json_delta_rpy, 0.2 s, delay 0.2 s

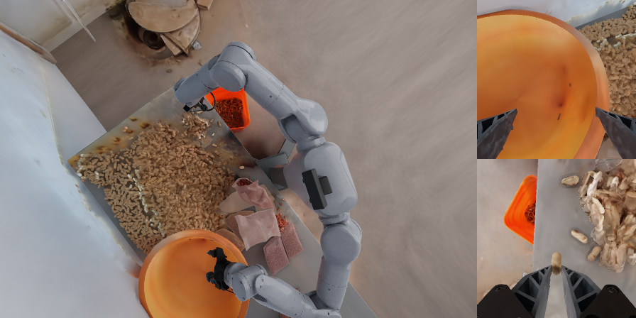R 337 -492 79, -3 -11 -99, 89 44 -7, 9. L 461 200 307, 58 -6 -81, -12 -99 -1, 83. Camera 248 -114 1255, -1 -4 -100, -95 30 0

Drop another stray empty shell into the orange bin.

{"right": {"position": {"x": -40.3, "y": -12.4, "z": -15.5}, "rotation": {"roll": -1.6, "pitch": 0.7, "yaw": -7.7}, "grip": 0.00}}
